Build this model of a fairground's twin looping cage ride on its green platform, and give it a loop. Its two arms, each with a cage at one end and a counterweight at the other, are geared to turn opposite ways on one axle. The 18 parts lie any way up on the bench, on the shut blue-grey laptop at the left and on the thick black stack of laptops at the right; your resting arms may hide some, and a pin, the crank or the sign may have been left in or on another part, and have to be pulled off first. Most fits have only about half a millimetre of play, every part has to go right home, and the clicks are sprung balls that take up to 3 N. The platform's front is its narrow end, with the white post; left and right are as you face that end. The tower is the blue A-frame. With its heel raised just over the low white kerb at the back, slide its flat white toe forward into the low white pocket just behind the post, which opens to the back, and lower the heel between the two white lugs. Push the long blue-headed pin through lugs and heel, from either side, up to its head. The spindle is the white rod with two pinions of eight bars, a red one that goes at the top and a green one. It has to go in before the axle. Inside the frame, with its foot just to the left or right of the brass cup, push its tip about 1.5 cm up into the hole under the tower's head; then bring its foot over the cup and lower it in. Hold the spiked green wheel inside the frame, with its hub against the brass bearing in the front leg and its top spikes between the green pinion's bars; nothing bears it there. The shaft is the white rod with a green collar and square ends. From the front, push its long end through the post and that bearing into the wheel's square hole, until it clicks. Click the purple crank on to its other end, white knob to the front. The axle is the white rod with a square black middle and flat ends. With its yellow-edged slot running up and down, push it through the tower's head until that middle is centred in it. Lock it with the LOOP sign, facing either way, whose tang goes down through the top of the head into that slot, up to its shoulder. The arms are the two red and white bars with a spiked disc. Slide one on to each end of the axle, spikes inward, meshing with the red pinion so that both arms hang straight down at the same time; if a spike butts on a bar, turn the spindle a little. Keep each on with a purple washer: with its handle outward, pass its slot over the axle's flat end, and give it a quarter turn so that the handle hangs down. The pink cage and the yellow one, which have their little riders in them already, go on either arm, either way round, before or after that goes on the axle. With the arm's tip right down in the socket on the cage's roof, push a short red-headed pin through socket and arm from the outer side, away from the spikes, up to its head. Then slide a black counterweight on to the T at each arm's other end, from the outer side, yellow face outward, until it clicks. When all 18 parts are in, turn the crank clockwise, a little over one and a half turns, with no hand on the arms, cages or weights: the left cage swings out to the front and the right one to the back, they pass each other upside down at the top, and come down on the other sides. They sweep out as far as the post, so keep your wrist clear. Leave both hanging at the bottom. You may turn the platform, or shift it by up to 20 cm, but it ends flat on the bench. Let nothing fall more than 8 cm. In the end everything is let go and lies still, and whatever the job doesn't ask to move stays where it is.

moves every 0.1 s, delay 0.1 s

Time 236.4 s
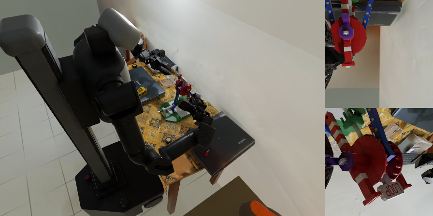C548 R543701455492533594556423532011e484685345 L511686494570501428500400499024e397648534

R497502500491500515490
R496501500492499514490
R496501500492499514490
R496501499491500515490
R496501499491500515490
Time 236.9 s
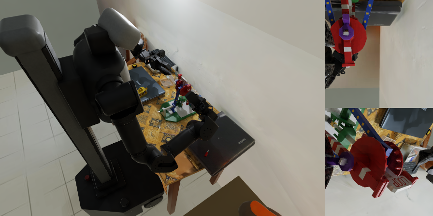C548 R542703454482544588574448542011e487684347 L511686494570501428500400499024e397648534

R496501500492499514490
R496501500492499514490
R496501500491500515490
R496500499491500515490
R496499499492499515490
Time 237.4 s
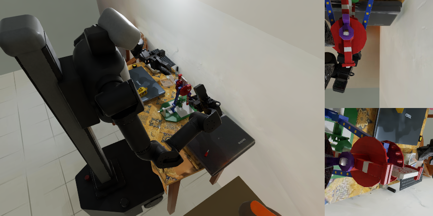C548 R540703453468551580585478548011e492682350 L511686494570501428500400499024e397648534

R496499499492499515490
R496499500491500515490e520488502
R498499501495500508490e515491497
hold
hold
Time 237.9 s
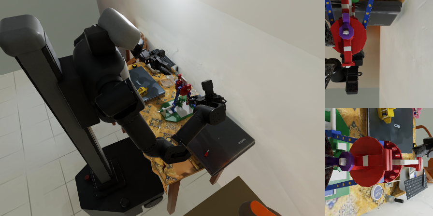C548 R538703453459552575587499549011e498679352 L511686494570501428500400499024e397648534

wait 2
R500500500500500500519
R500500500500500500519
R500500500500500500516
R501500499500500500507
hold
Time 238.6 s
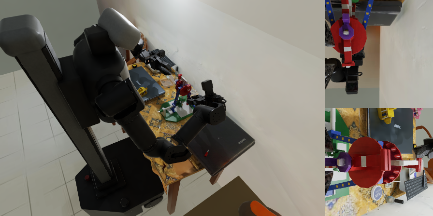C548 R538703453458552574587499550028e499679352 L511686494570501428500400499024e397648534

hold
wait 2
R505478492
R509456484
R514443481
R514444482e523476480
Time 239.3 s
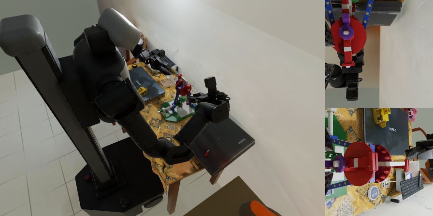C548 R540690448457552574587500550029e502676349 L511686494570501428500400499024e397648534

R509466490e516482484
R505490496
hold
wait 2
L498502501502500501500e498497501
L491508504506500502500e492489504
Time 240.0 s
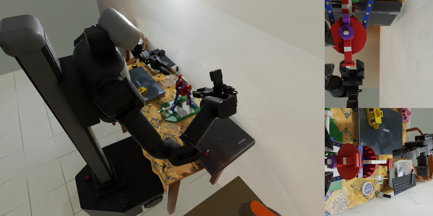C548 R543681445458552574587499550029e507671346 L511686494570502428501400498024e396645535

L481515508510500504500e485478506
L471521512514500507500e478468507
L461525517517499509500e472460506
L452526521519498511500e466452503
L443526524519496512500e463447498
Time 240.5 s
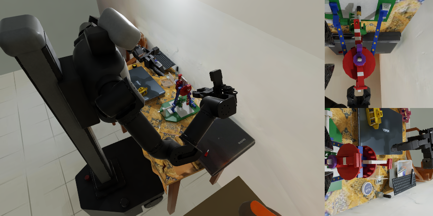C548 R543682445458552574587499550029e506671346 L495698501569529434514405473024e385630536

L437522525518494512500e460444491
L433517524516493513500e460443484
L433511521515491512500e463444478
L437506518513489510500e464448472
L443501512510489509500e468455469
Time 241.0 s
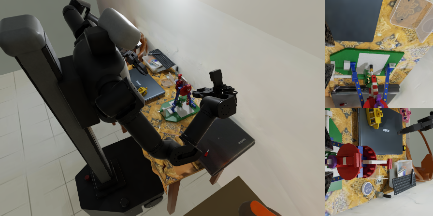C548 R543682445458552574587499550029e506671346 L467705513568557455535420452024e369606530

L453496509509489507500e473462468
L464494506507490505500e479469470
L474494503504492503500e485478477
L485496501503495502500e491488485
L494498501e496495494
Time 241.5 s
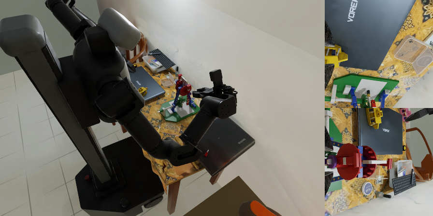C548 R543682445458552574587499550029e506671346 L447704517568569474551431449024e357590517

hold
hold
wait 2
L497504503501500500500e500501500
L485517512505497504500e498502499
L468534523511494509500e497502498
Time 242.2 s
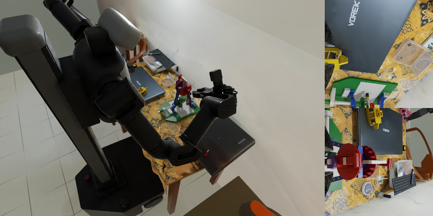C548 R543682445458552574587499550029e506671346 L445705519567571478553433448024e356589515

L451543530515492512500e495503497
L437546532517491515500e494503495
L425544531518490516500e493503494
L421535527519490516500e492502493
L420525521518490515500e492501492
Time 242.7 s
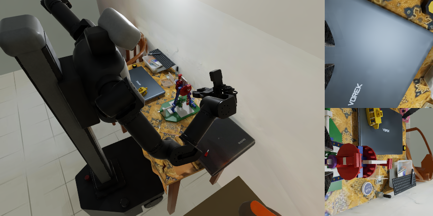C548 R543682445458552574587499550029e506671346 L413727538547587516575471440024e353590513

L426515512516490513500e493501492
L434507506514491512500e493501492
L446501499511493509500e494500493
L460497497508494506500e496500495
L474498496504496504500e498500497
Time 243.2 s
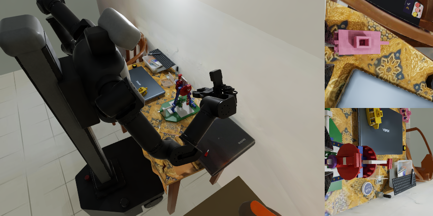C548 R543682445458552574587499550029e506671346 L386729543529586542585498447024e351590510

L489500497e499500499
L497501498
hold
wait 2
L501503501
L502505503499500501500
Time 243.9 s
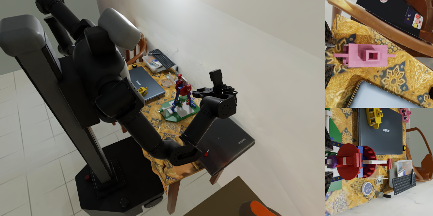C548 R543682445458552574587499550029e506671346 L381729542525586544586501449024e350590509

L502505503
L503504503500501501494
L501505502500500501494
L503505503500500500495
L502505503
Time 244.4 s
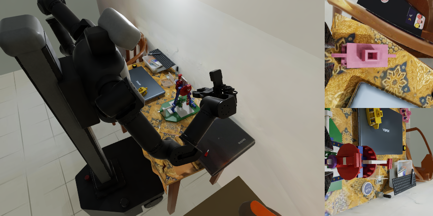C548 R543682445458552574587499550029e506671346 L382731543524587544586502449019e351592511

L502505503
L501504502
L501504502
L501504502
L501504502
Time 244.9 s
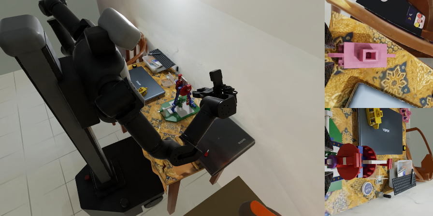C548 R543682445458552574587499550029e506671346 L382733544524587544586502449018e351594512

L501504502
L501504502
L502504502
L501504502
L501504502
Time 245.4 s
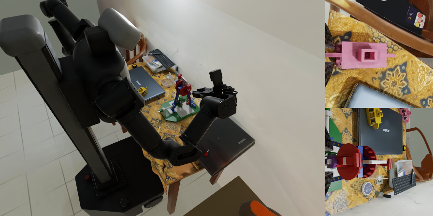C548 R543682445458552574587499550029e506671346 L383735545524587544586502449018e351595513

L501503501
L501502501
hold
hold
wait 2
L500500500500500500482
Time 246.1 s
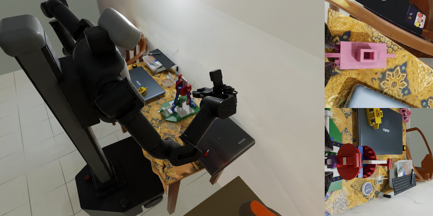C548 R543682445458552574587499550029e506671346 L383735546524587544586502449018e351596514

L500500500500500500482
L500500500500500500489
L500500500500500500495
L500500500500500500495
L500500500500500500495
L500476500
L500453500
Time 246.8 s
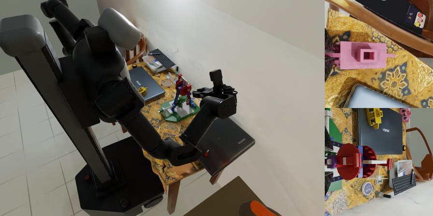C548 R543682445458552574587499550029e506671346 L383734545524587543586502448006e351594512

L499439503
L500439502
L500463502
L499487502
hold
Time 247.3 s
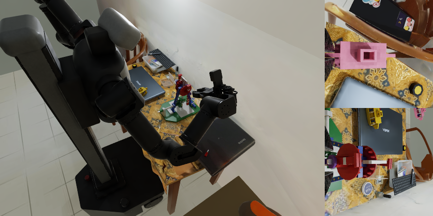C548 R543682445458552574587499550029e506672345 L383712546524587544586502449006e354573500

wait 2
R501503498499502500500e497502498
R505513491498507501500e489507494
R511526481495514502500e479513489
R515540468492521504500e469517484
R517547454490526504500e460519479
